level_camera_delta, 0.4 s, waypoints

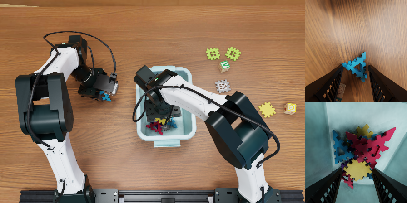R 26 865 263, 1 100 -4, 98 -1 18, 63. L -193 875 355, 29 95 -8, -25 -1 -97, 56. Camera 896, -1 94 34, 100 1 0

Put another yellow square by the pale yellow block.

R495485507502500502493 L499442506502500500499
